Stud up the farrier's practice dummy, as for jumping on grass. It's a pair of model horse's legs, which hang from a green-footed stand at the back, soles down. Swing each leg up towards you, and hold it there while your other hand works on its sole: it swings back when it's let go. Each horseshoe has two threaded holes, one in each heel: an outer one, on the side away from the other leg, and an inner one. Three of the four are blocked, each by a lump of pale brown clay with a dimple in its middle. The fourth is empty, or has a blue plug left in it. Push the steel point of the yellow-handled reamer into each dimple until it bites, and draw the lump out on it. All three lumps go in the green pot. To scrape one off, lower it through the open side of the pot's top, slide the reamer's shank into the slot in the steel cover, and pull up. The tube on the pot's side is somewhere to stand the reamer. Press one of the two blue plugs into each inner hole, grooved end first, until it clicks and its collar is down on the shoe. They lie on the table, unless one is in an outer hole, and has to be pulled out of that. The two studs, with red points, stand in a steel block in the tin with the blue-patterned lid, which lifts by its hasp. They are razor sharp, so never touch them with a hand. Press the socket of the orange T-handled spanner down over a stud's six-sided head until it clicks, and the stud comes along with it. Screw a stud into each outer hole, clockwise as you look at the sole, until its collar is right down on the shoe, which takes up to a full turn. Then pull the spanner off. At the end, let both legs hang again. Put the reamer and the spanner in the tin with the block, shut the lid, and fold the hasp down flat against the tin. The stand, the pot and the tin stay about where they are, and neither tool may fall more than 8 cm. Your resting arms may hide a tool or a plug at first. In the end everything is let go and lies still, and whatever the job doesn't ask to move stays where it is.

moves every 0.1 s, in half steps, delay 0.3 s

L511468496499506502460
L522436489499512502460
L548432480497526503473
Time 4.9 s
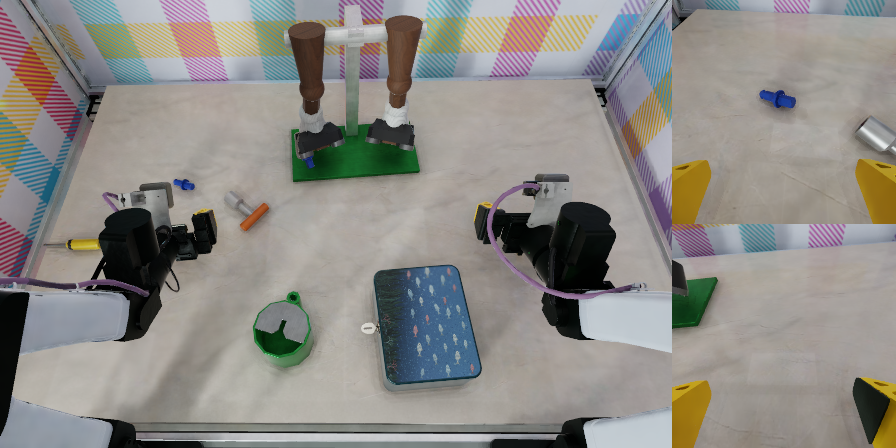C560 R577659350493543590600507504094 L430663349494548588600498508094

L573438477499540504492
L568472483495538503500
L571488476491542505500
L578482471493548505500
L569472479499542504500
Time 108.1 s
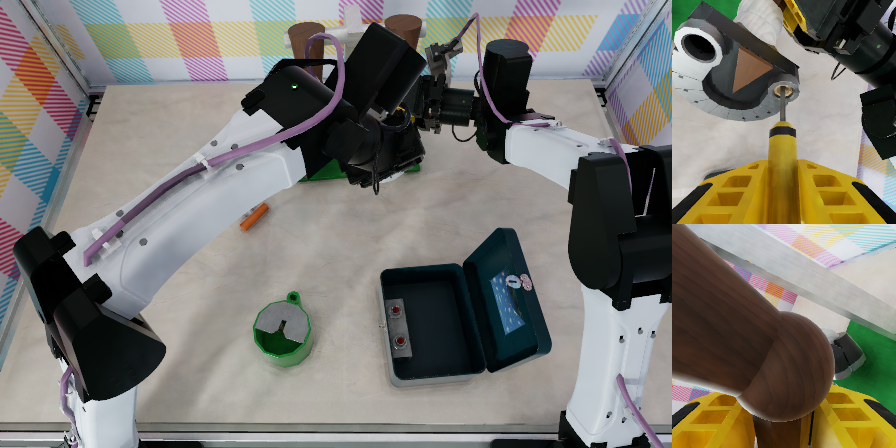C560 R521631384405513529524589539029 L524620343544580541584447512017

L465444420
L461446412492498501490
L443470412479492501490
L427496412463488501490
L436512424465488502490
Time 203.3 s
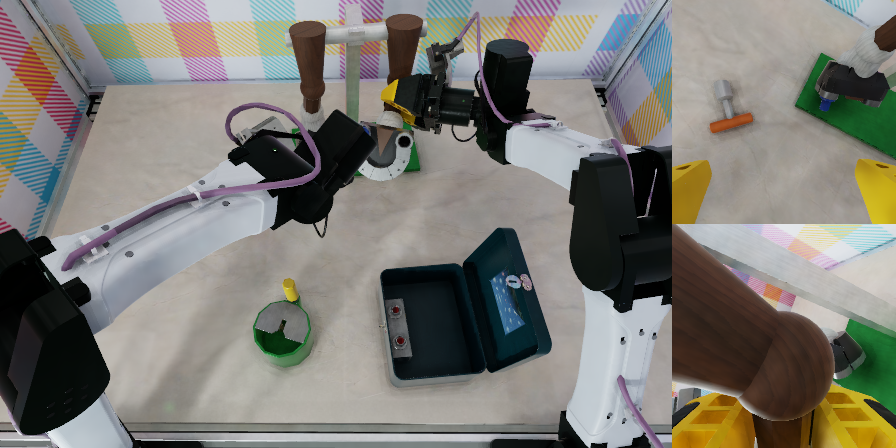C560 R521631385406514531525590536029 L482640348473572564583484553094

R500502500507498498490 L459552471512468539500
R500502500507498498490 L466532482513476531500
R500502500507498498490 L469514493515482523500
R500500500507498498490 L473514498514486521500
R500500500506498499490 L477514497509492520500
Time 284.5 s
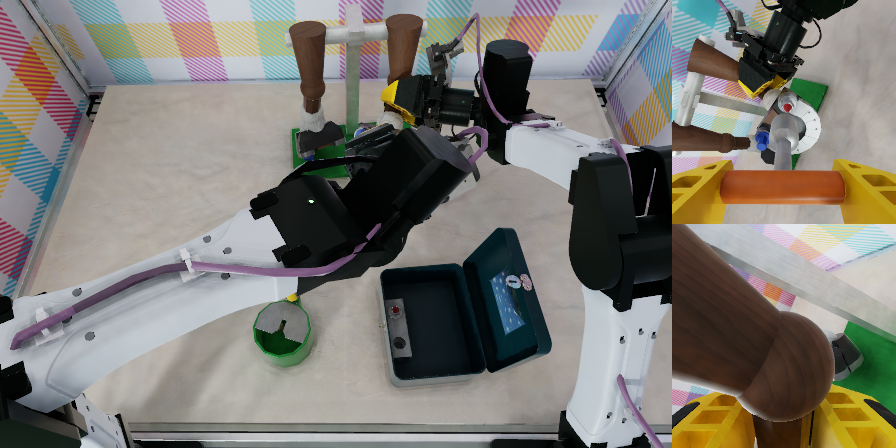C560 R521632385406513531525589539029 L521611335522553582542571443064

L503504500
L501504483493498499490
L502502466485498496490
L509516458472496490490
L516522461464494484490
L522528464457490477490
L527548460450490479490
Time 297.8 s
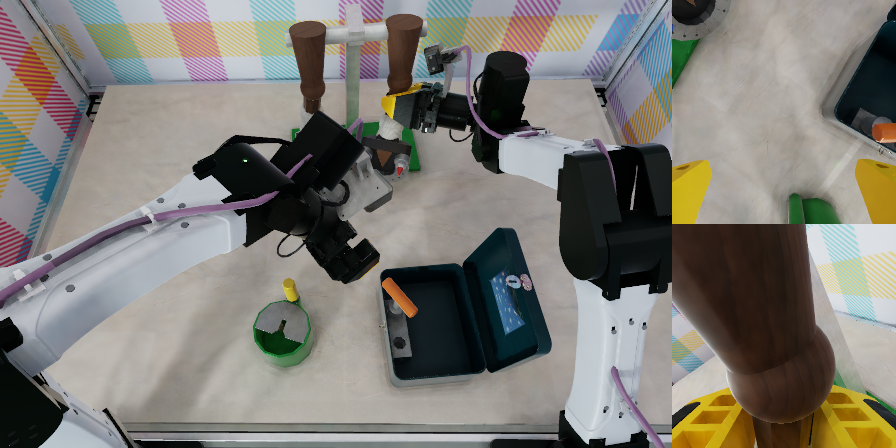C560 R522635389407507535534545582029 L503640326536589528557503418094

R505496519556504489490 L492476566533512463500
R505494519560504487490 L487468572537510461500
R505492522563504487490 L487460580544512456500
R505492519557504487490 L489464561538512464500
R505490519560504487490 L480458569540510463500
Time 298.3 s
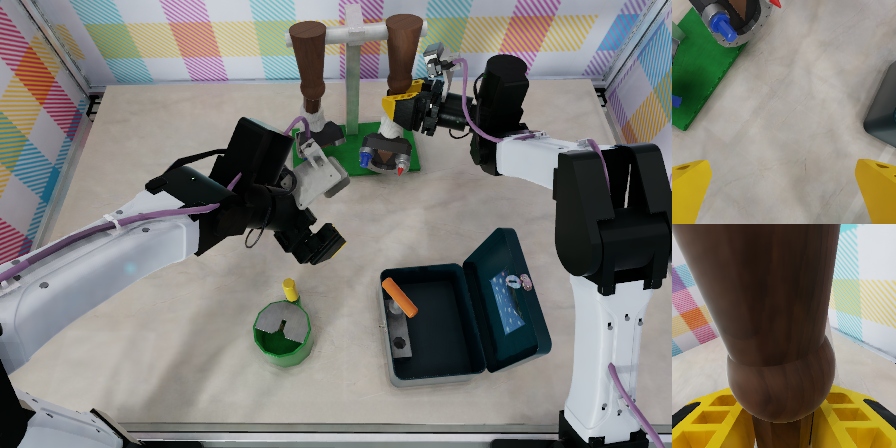C560 R522635390407505536536527589029 L495643337551577539556504418094

R505490522563504487490 L482450573546512460500
R505490519556504489490 L489458558539512465500
R505488519556504489490 L475460565541510466500
R503488518556504489490 L474464569545512464500
R503488518550504489490 L480478556536510472500
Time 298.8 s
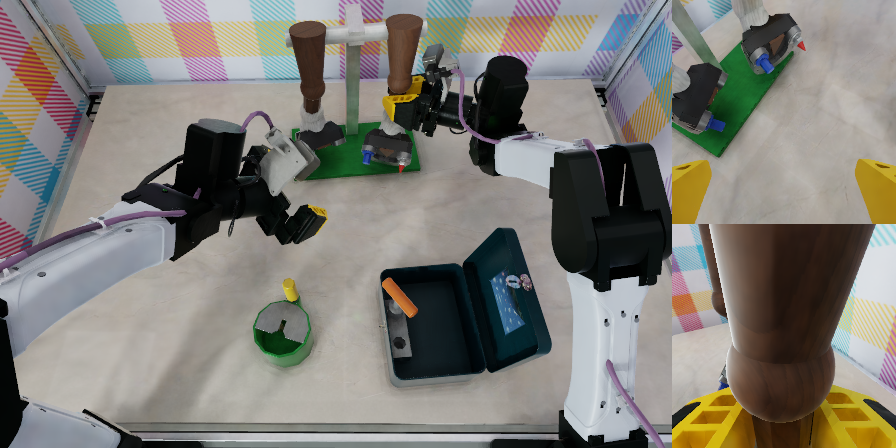C560 R523636392407502536536508593029 L489642348564558550557508418094

R503486518553506489490 L468486559536510472500
R503486518554506490490 L466478560541512469500
R503486518552506491490 L471480551536510472500
R503486515546506491490 L460486552535508469500
R501486514539506493490 L462482546535512469500
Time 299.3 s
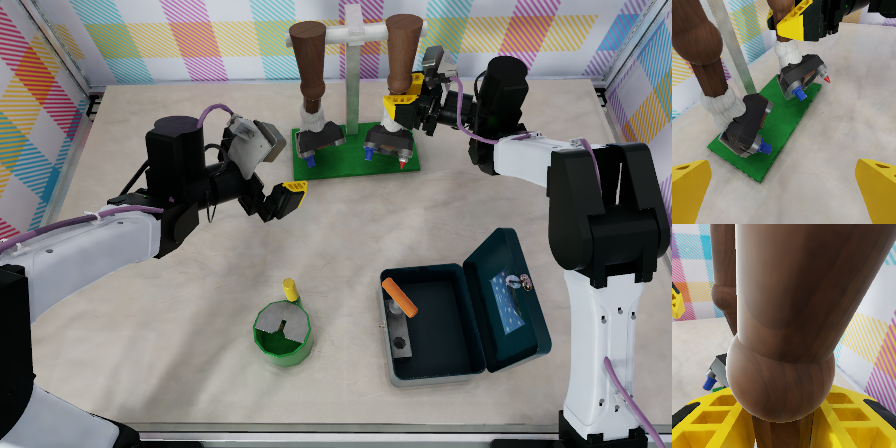C560 R523635393407501536536494593029 L482638359572536559558514420094

R503486513536506494490 L463484542533512473500
R503486513536506494490 L464490541530510473500
R503486513536506494490 L477482538530510476500
R503486513536506494490 L484480539531510478500
R503486513536506494490 L487474531525508485500
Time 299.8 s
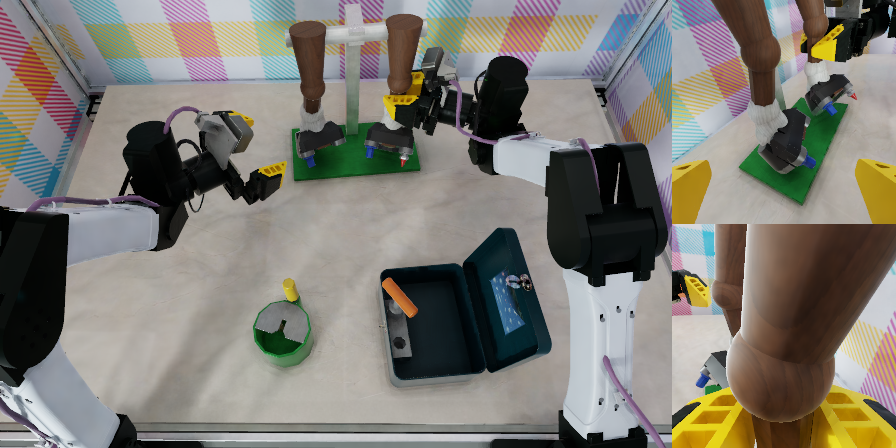C560 R523635393407500535535489593029 L473639369577515562560518422094

R503486513536506494490 L497470523520506488500
R503486513533506494490 L505476519515506491500
R502488510527506496490 L509488520511504493500
R501488508523506498490 L511500522507504495500
R501488508520506498490 L512504520
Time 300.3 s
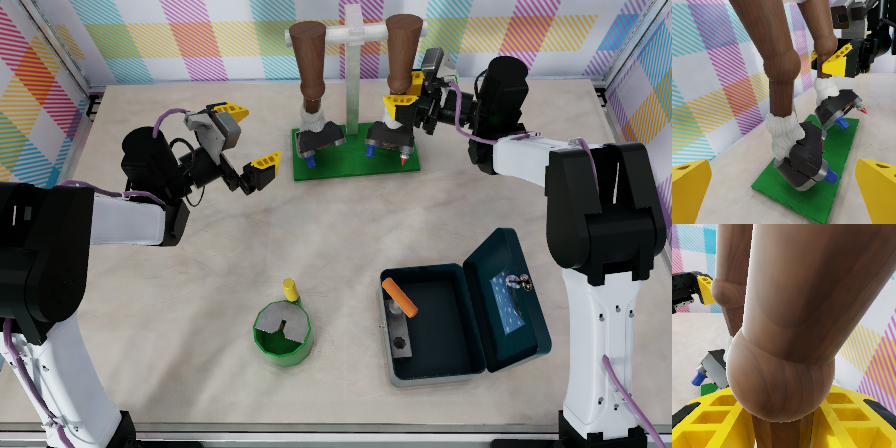C560 R523635394406499535535484592029 L472637374579502561559521422094

R501488508518506497490 L515504520
R502488507518506497490 L516504518
R502488507517506498490 L510508516
R502488507517506498490 L504510514
R502488507517506498490 L501512514
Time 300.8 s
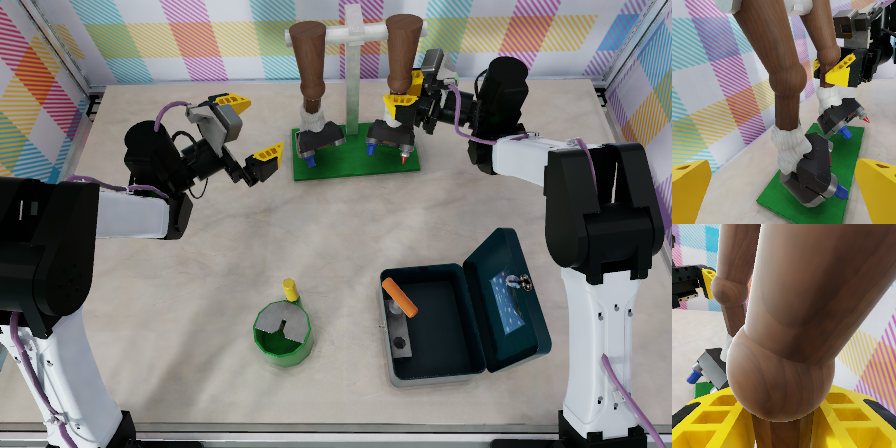C560 R523635394406498535535481592029 L473635376580499560559523422094

R501488508517506498490 L500512513
R502488507517506498490 L500512513
R502488507517506498490 L500512513
R502488507517506498490 L500512513
R502488507517506498490 L500512513
R502488507517506498490 L500508510
R502488507515506497490 L501500506
R502488507515506497490 L499492504
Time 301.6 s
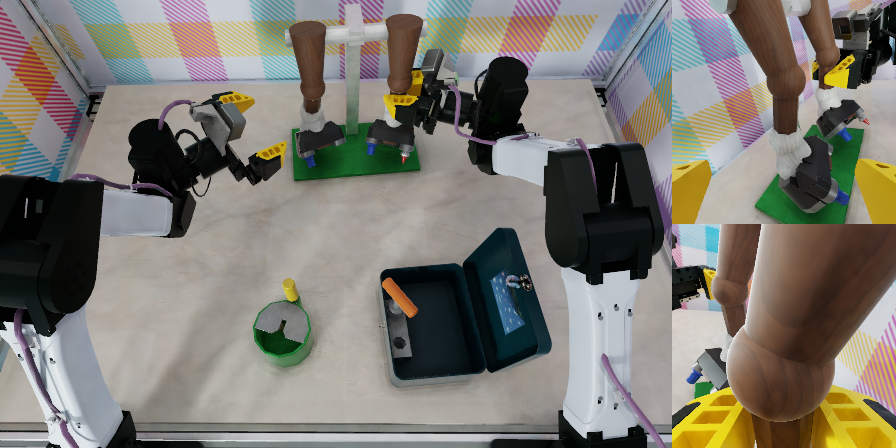C560 R523635394406498535535481592028 L474636377580498560558522422094

R502488507517506498490 L499492502
R502488507515506497490 L499494502
R502488507515506497490 L499496502
R502488507515506497490 L499496502
R502488507515506497490 L499496502
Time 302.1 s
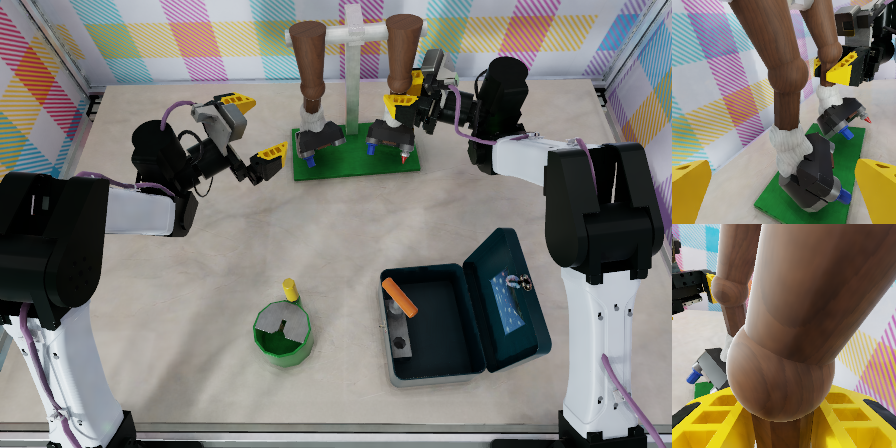C560 R523635394406498535535481592028 L474637378580498560558522422094

R502488507517506498490
R502488507517506498490
R508486512515506497490
R515486517515506497490
R518484520515506497490
R519484518514506499490
R522484521513508497490
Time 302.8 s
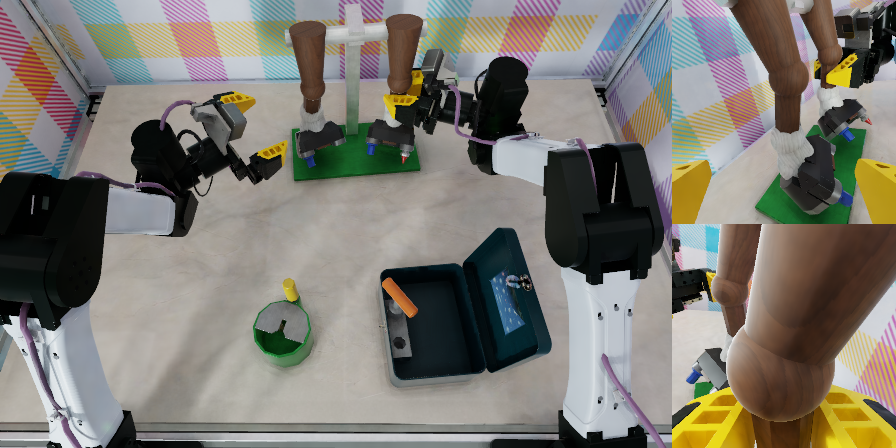C560 R523635394406498535535480592028 L474636378580497559559522422094

R528482523511508499490
R533482527511508499490
R534480528511510499490
R531480525510510498490
R529482524508512499490
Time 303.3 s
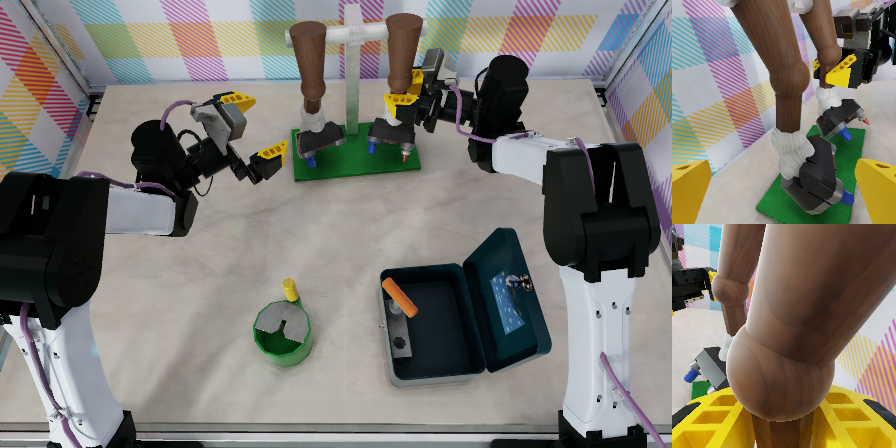C560 R523635395406498533533478592029 L474636378580497559559522422094

R528480523508512499490
R528480523508512499490
R528480523508512499490
R528482523508512499490
R528482523508512499490
R528480523508514499490
R528482523508514499490
R528482523508514499490
R528480523508514499490
R528482523508514499490
R528482523508514499490
R528482523508514499490
R528482523508514499490
R528480523508514499490
R528482523508512499490
R526482522508512499490
R525482520508512499490
R525482520506512499490
R525482520506512499490
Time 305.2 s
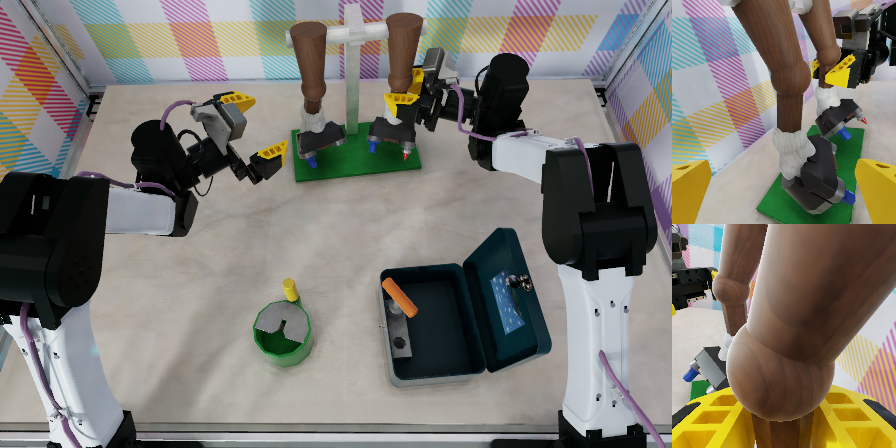C560 R523635395405497531531477592028 L474636378580497559559522422094

R525482520506512499490
R525482520506512499490
R525482520506512499490
R525482520506512499490
R520488514506510499490
R515492507506510499490
R515494507504510501515
R515494507504510501515
R515494507504510501513
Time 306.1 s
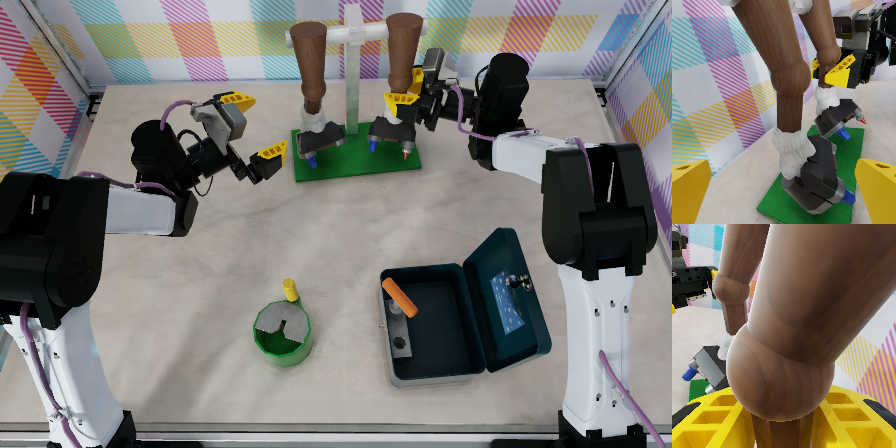C560 R523635395405498531531475592028 L474636378580497559559522422094

R507494501504506501500
R501494498504504501500
R501494498504504501500
R501494498504504501500
R503494497504504501500
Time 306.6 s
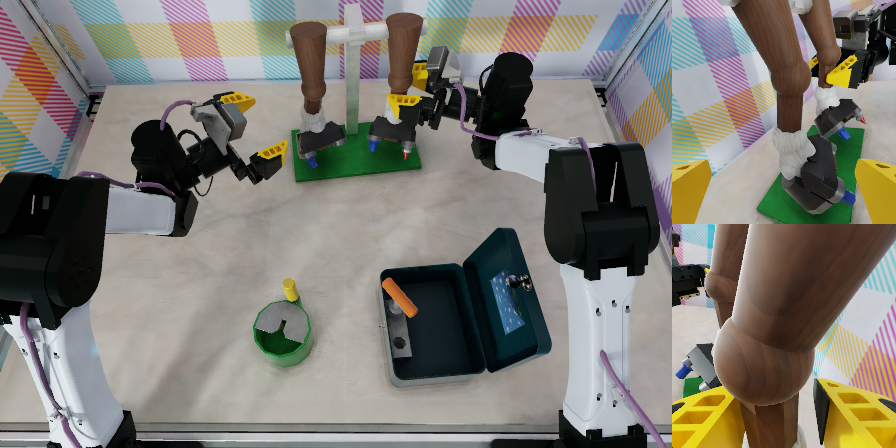C560 R525635396406498534533475591042 L474636378580497559559522422094

R514494493504504501514
R523496488503504500514
R547492477503502500507
R563482464
R565464455507496498500
R557450449511492496500
R522448432517486483500
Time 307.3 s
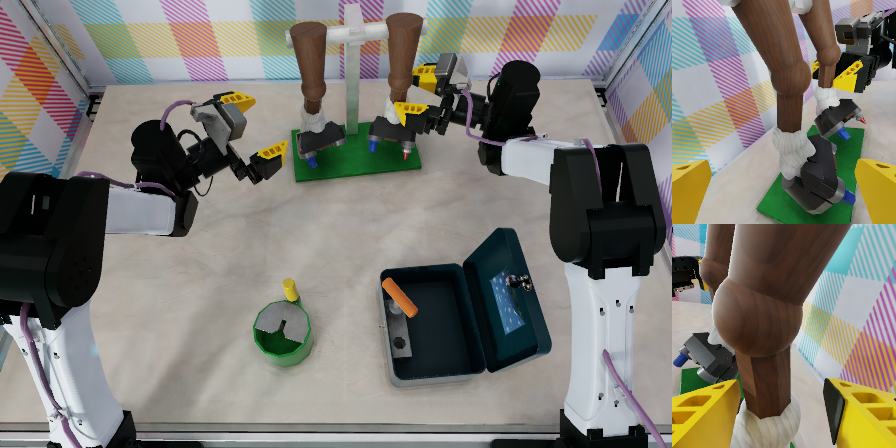C560 R531639396408498538538477590055 L474636378580497559559522422094

R492456416520480470500
R460468403519476461500
R444482395517474460500
R444504405509476466500
R432526400502476466500
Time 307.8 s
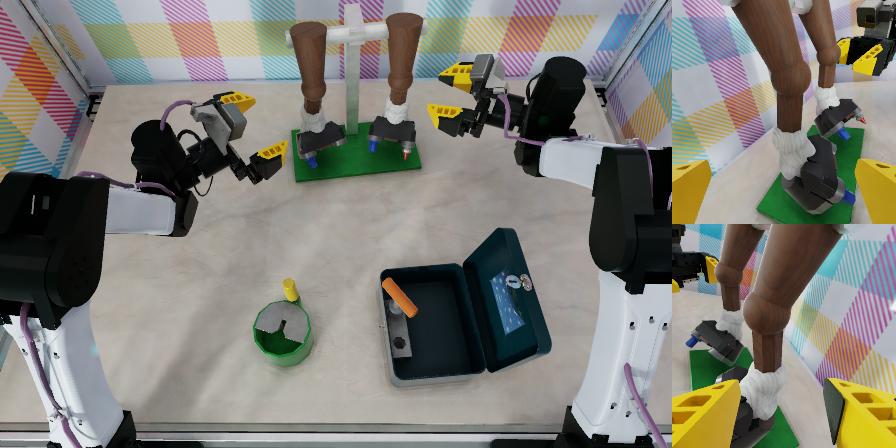C560 R543632390409503541537466586055 L474636378580497559559522422094

R430532399501478464500
R436528401501480467500
R436516398504478467500
R436514396506478464500
R442516403503480468500
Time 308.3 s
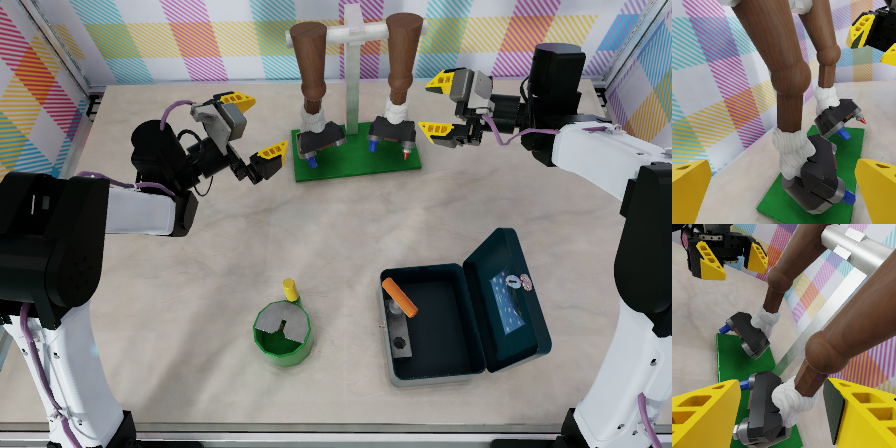C560 R535629377408521534520449584055 L474636378580497559559522422094

R441520398502478466500
R443524396503478461500
R453524410500482469500
R452522404501480464500
R452524401503478461500
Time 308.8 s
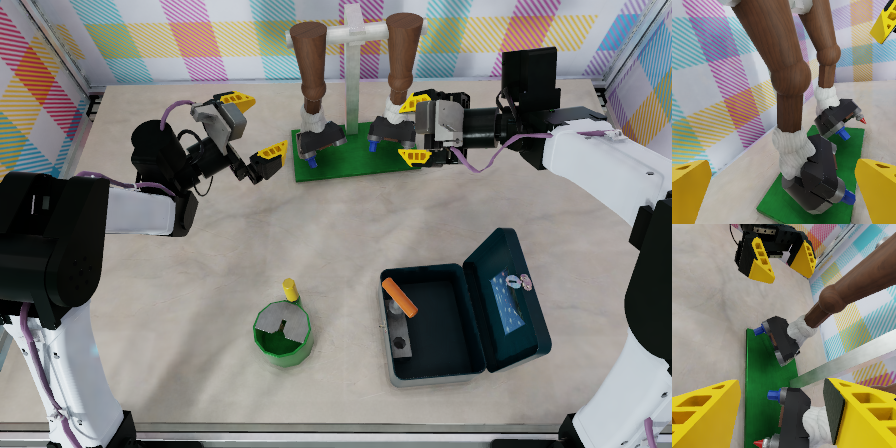C560 R525630364412538528500440580055 L474636378580497559559522422094

R463522416500482469500
R460518413502480466500
R461522412503482461500
R455522406507480454500
R449514401510478454500
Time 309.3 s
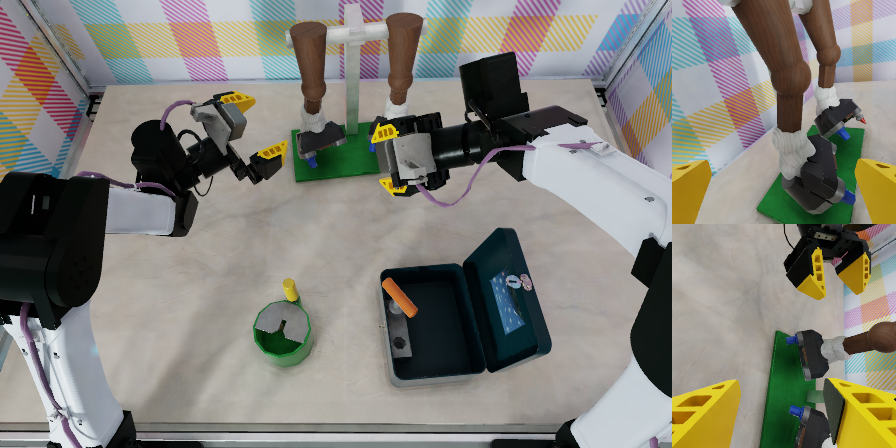C560 R516633352420555524478437574055 L474636378580497559559522422094

R454510408512480450500
R461502419515484450500
R461494427518486450500
R462488430519488451500
R460488431521490450500
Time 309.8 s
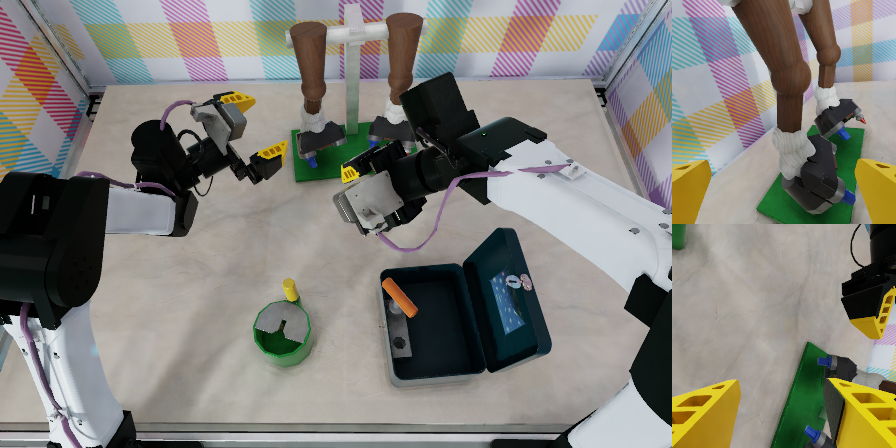C560 R507638339437575520452442566055 L474636378580497559559522422094

R460492431522490448500
R459498430520492447500
R460512429518494443500
R464526427515496440500
R470526423515498437500
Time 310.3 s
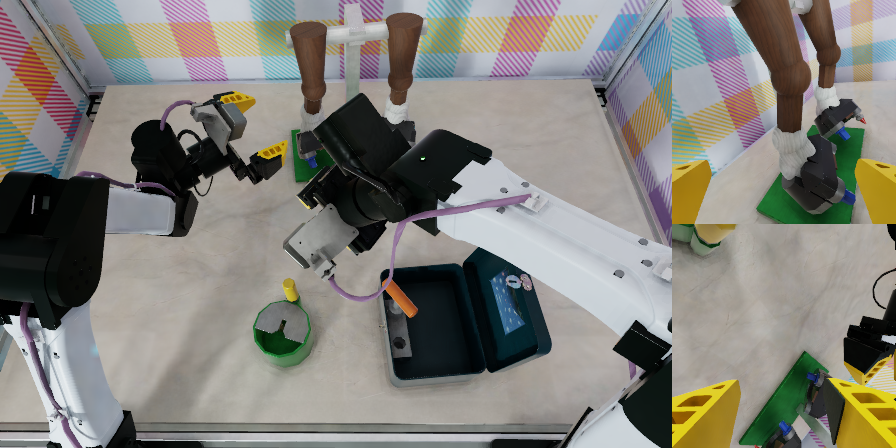C560 R495633328457585531431447550055 L474636378580497559559522422094

R478524420517498439500
R486522416517496439500
R508522437508498452500
R517524441508498452500
R520524444506498451500
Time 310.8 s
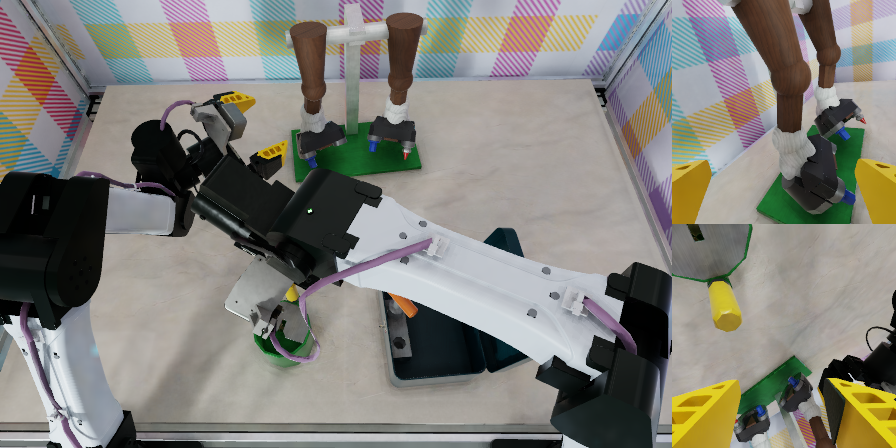C560 R481633315480588542414464536055 L474636378580497559559522422094

R515522447505496455500
R514534445503494456500
R524540452501494454500
R525534466500498462500
R526534477497498469500
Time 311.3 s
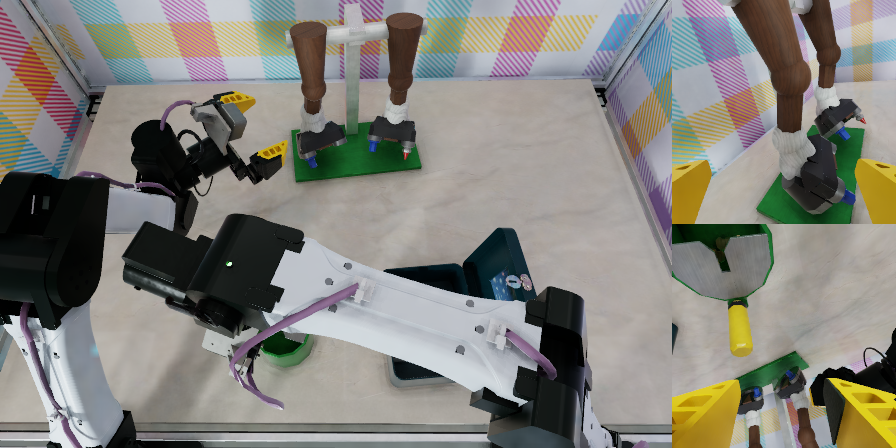C560 R478634307496587549407479530055 L474636378580497559559522422094

R527532483495500475500
R525530485495500478500
R523534485493498477500
R521538486493498477500
R522538489493498477500
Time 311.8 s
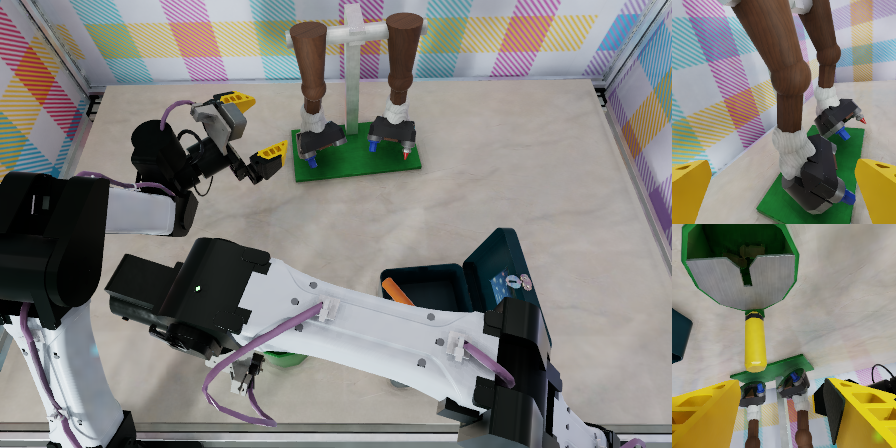C560 R478637305506586550405489529055 L474636378580497559559522422094

R523532488492498478500
R523526488494498479500
R523522488495498481500
R523520488494498482500
R523520488494498482500
